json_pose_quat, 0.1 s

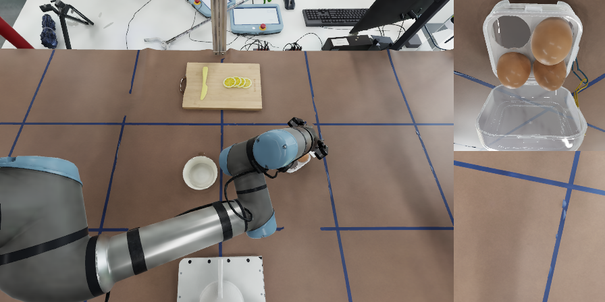R 424 -770 179, -4 -1 -100, 18 -98 0, 88. L 482 -307 142, 41 -63 -66, 84 54 0, 52. Camera 226 -17 689, 35 -2 -94, -1 -100 1
{"right": {"position": [0.424, -0.770, 0.179], "rotation": [0.002, 0.996, 0.091, -0.020], "gripper": 0.088}, "left": {"position": [0.482, -0.307, 0.142], "rotation": [0.364, 0.436, 0.799, -0.196], "gripper": 0.052}}

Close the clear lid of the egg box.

{"left": {"position": [0.469, -0.289, 0.135], "rotation": [0.363, 0.436, 0.800, -0.195]}}
